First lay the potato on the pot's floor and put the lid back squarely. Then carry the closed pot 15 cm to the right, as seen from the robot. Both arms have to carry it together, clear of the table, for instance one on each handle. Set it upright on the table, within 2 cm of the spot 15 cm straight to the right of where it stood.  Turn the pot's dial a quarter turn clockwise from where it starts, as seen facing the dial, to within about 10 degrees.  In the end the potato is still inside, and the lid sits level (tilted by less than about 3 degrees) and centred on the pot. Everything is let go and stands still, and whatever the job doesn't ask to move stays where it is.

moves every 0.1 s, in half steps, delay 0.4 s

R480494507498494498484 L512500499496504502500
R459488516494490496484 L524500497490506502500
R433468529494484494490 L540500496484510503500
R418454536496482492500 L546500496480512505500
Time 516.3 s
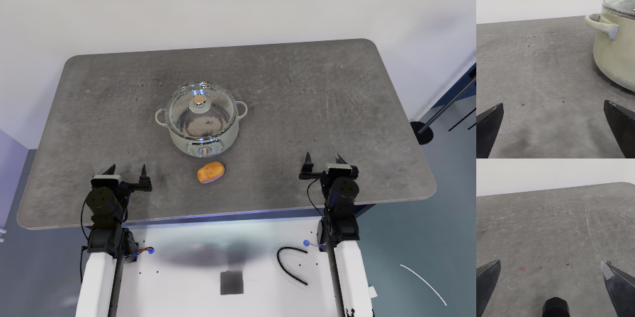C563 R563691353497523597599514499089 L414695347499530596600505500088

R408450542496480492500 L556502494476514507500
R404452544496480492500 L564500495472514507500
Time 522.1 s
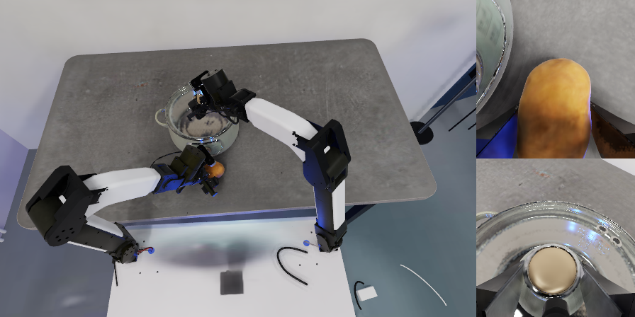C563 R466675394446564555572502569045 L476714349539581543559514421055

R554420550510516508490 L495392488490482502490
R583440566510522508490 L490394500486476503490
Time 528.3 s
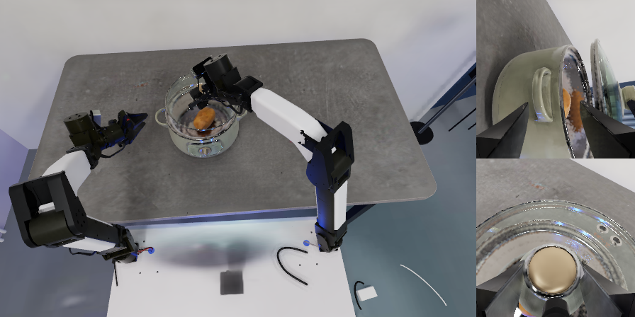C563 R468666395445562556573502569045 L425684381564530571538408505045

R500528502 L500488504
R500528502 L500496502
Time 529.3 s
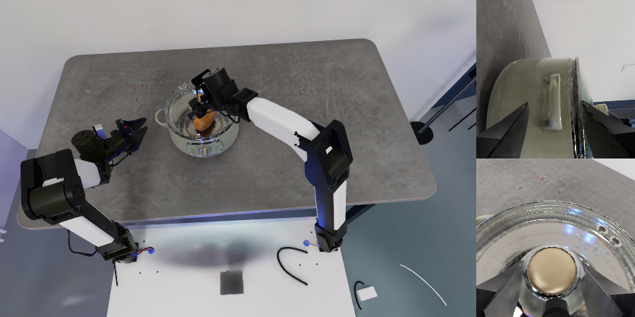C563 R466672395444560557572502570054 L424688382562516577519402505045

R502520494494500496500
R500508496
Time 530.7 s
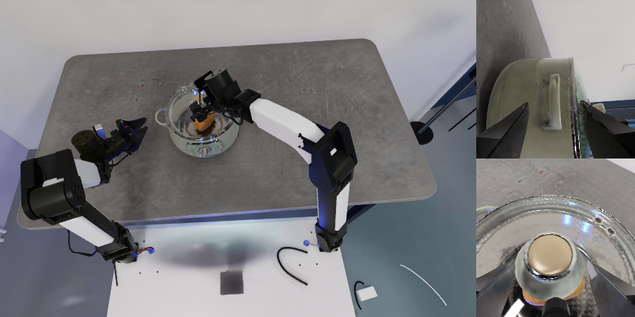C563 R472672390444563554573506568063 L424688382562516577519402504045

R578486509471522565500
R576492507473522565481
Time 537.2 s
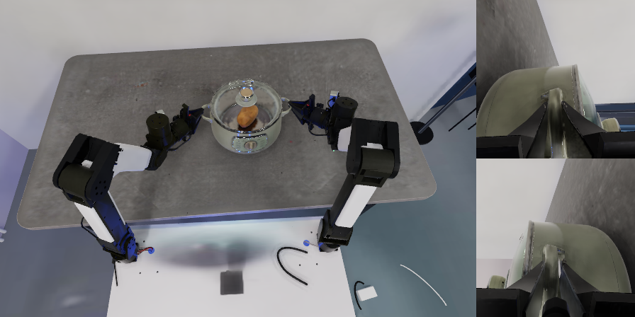C563 R541689401425518564518598494011 L469689395559520578522403509012

R502506496504498496526 L504504494500506500525
R500500496504498496520 L502504494500506502520
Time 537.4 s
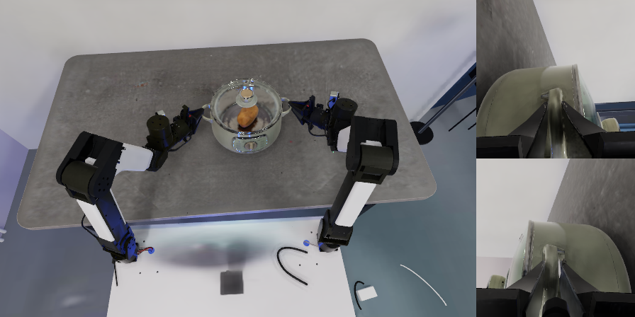C563 R541689401424516564518598497011 L469690395560518578522403506012

R502496496506498496500 L504496494502506500500
R502496496506498496500 L506494494504506500500
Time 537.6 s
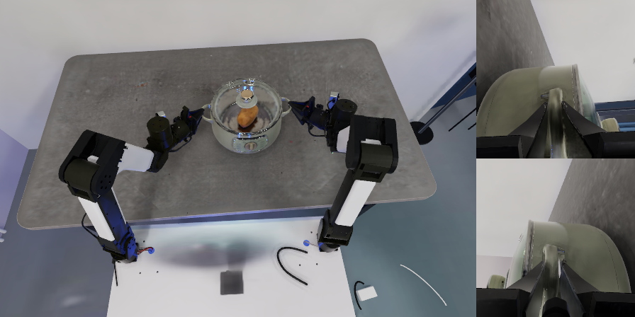C563 R541691401425515564518598498016 L470690395560516578520402505016

R504494498508498496500 L506494494504506500500
R504494498508498496500 L504494494504506500500
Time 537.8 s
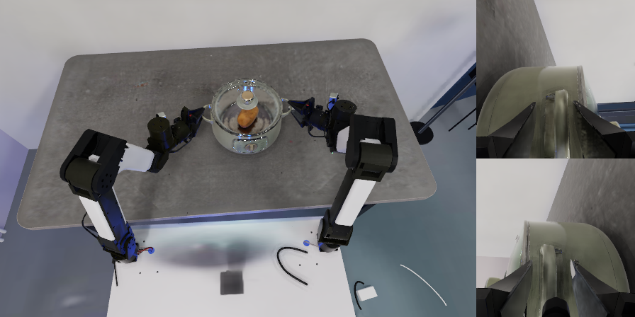C563 R541691401424516564518598497034 L469691395560518578521402506033

R502496498 L502494496
L502496498
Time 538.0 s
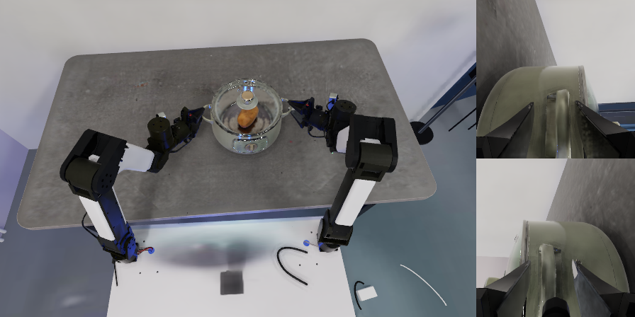C563 R541691401424516563518598496036 L469692395560518578520402507036

hold
hold
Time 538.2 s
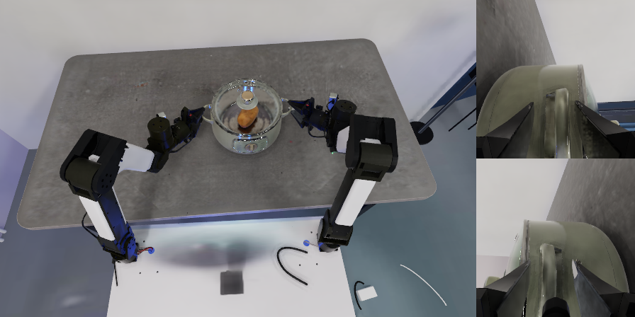C563 R541691401424515563518598498036 L470691395560517578520402506036

hold
R517496485 L487496483
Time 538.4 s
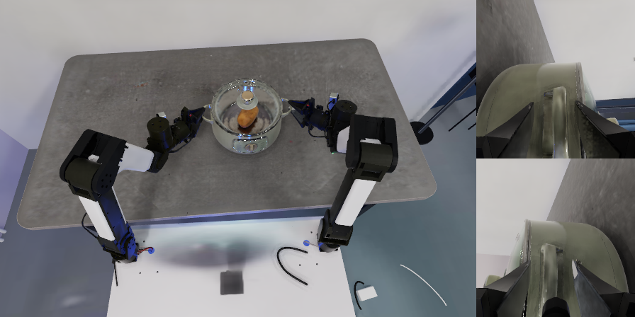C563 R541691401424515563519598500036 L470691395561517577520402505036

R533494469 L473494467
R523494441509508482492 L458482450
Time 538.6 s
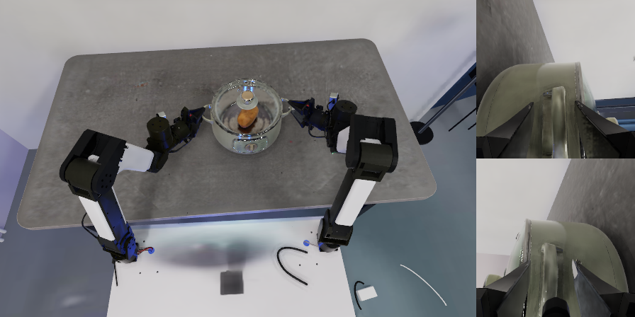C563 R541691401424515563519598500036 L470691395562517577521402505036

R504498418518512465492 L451472440
R488502409526516451495 L458474448
R484508413528520445500 L472484461
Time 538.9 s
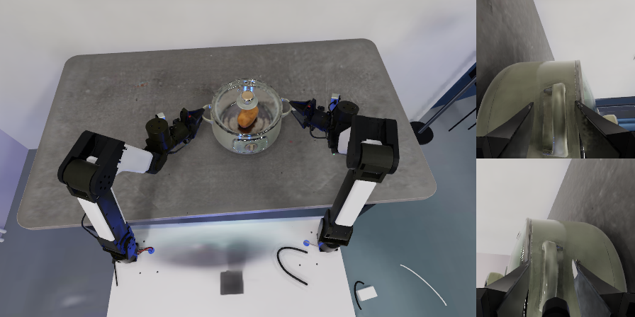C563 R544690398424514564519598501036 L468690391562517577521402505036

R478510417529522443500 L487498479
R477510423529524443500 L496502492
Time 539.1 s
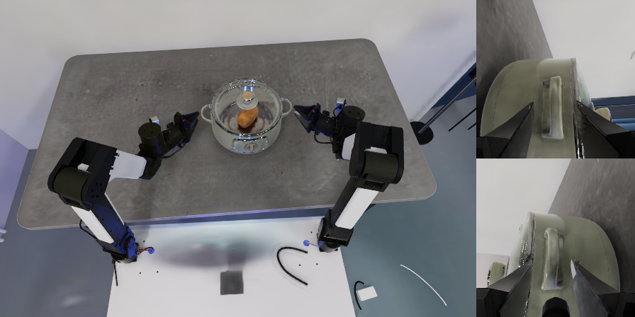C563 R545689392427517566525597503031 L464688387561516577520402504036

R469514433527524443500 L500506498
R465518440526524445500 L500506498
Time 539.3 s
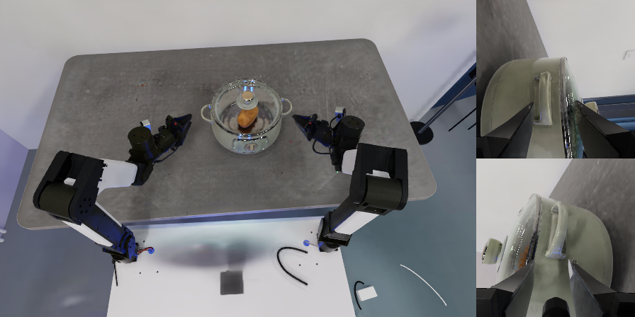C563 R542688380434522572544589512029 L460684382561515577520402503036

R458522452526526445500 L500504500
R454520460529530443500
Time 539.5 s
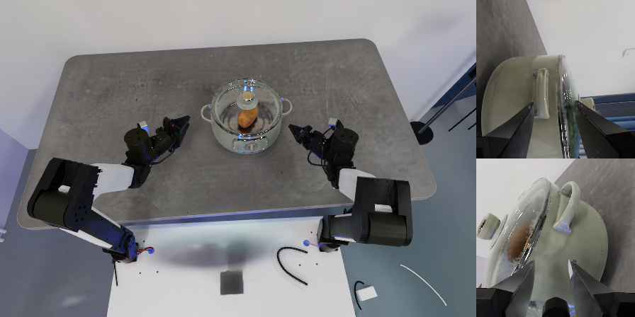C563 R539688372443525578560578518029 L459684381562515577520402503036

R447514474531532443500
R441508481534532445500
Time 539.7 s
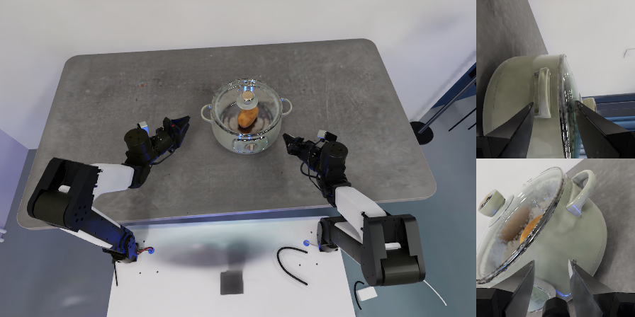C563 R534689366451527583573565522029 L459684381562516577520402504036

R437502487536528452500
R437496487536526458500
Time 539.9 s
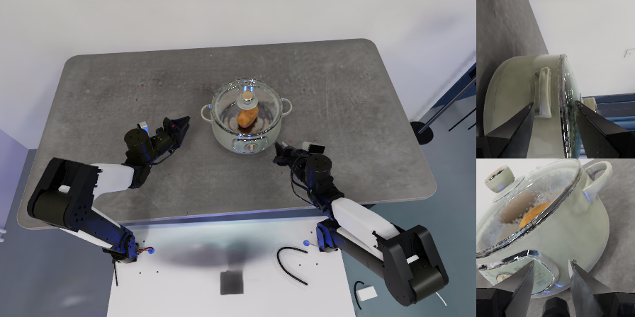C563 R527692361460528587584548523029 L459685381562516577520402504036

R452496490527522469500
R466498493519518477500
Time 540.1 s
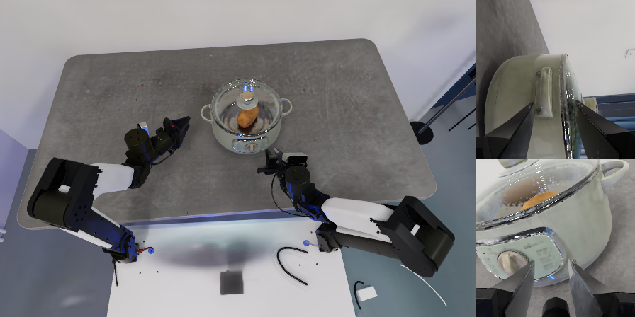C563 R522695359469528591592533521029 L459685381562516577520402504036

R488496497511512488500
R500498498504506494500
